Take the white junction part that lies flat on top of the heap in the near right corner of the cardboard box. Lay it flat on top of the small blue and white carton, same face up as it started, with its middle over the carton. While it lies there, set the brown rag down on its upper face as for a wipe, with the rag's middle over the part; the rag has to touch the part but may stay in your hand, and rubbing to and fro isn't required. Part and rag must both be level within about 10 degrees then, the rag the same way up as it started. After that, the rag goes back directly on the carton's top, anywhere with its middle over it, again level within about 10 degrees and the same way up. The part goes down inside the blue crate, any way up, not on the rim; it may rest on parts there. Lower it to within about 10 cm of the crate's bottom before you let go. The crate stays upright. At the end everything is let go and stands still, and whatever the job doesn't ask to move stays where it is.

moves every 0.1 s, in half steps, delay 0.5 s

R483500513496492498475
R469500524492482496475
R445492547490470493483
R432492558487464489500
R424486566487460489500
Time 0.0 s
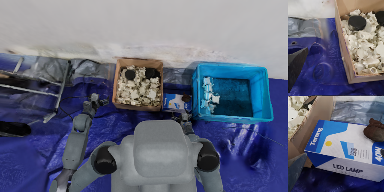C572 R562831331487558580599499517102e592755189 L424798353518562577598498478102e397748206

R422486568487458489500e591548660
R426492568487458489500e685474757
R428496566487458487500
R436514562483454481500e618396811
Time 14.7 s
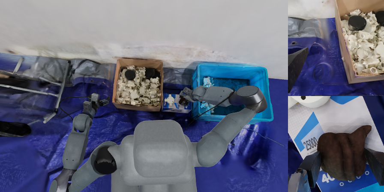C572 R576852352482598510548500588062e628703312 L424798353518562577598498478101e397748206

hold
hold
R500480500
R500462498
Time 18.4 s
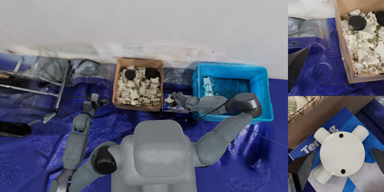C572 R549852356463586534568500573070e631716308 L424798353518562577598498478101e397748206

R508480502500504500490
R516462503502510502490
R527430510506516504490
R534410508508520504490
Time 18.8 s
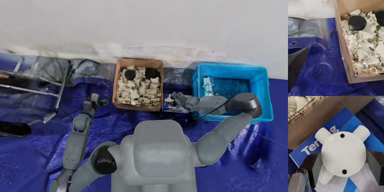C572 R549852356463586535569500573059e631716307 L424798353518562577598498478101e397748206

R543398511508524506490
R548396509508526506490e554472395
R563404512508528504490e549478385
R570412510508530506490
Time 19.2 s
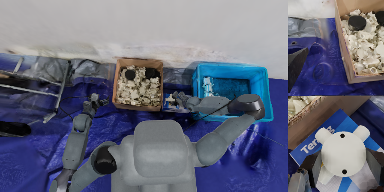C572 R553847356465586537572500569059e634714303 L424798353518562577598498478101e397748206

R585426513506530504490
R593436513506530504490
R603454514506530502490
R607468512504530502490
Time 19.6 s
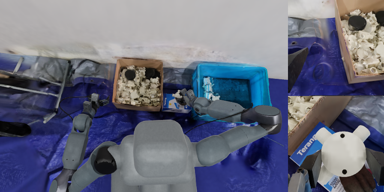C572 R566825358471582549585499553059e645706282 L424798353518562577598498478101e397748206

R613482513504530502490
R617490515504530500490
R619496513502528500490
R619494515502528498490
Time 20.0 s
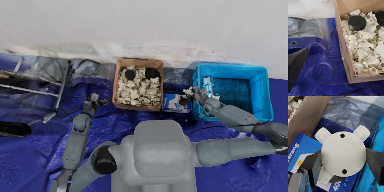C572 R583814360479580556594500535059e650703264 L424798353518562577598498478101e397748206

R623500513502530498490
R621506513502528500490
R622518511502530500490e500488508
R622528509500532500490e501490522
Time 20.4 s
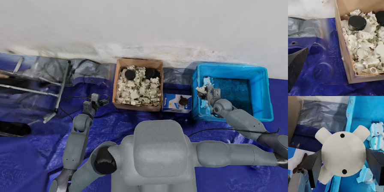C572 R606811362491579560599501514059e651702251 L424798353518562577598498478101e397748206

R610550500496530500490
R606560502498530500490
R594578497496528500490
R589590493492526500490
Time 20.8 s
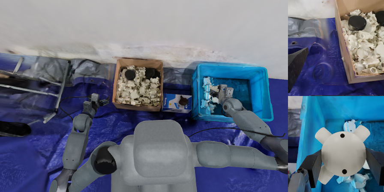C572 R633812365505578562600501491059e651702248 L424798353518562577598498478101e397748206

R575598490492524500490
R569600490494524500490
R561608488492522502490
R561608488492522502490
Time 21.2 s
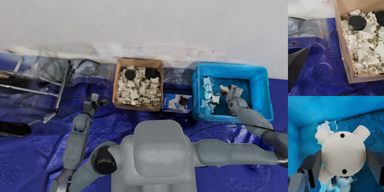C572 R651822366515579559596502472059e651702255 L424798353518562577598498478101e397748206

R561606488492522500490e475574557
R563606488492522500490e469584546
R553590491494520500490
R546572495496516498490
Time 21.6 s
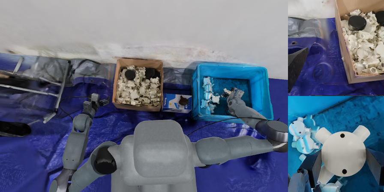C572 R665845364524583551588503453059e649710271 L424798353518562577598498478101e397748206

R536550496498512500490
R528536498498508500490
R518516501
R506504502
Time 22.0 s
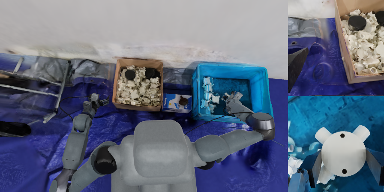C572 R674864362529586543581502441059e644722282 L424798353518562577598498478101e397748206

hold
hold
hold
R500516500
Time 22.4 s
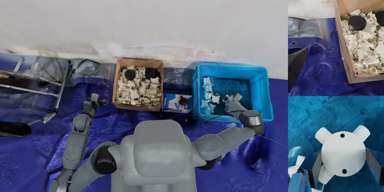C572 R680875361532586539576500435059e639732288 L424798353518562577598498478101e397748206

R500534500
R500538498
R504530498
R508520498
R504514500
R504506500
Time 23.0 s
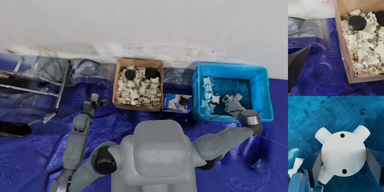C572 R680877362532586539576501435059e637734288 L424798353518562577598498478101e397748206

hold
hold
hold
hold
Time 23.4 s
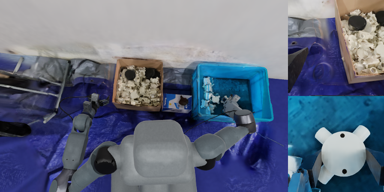C572 R680883362532586539576501435059e634740290 L424798353518562577598498478101e397748206

R500500500500500500519
R500500500500500500519
R500500500500500500516
R500500500500500500505
hold
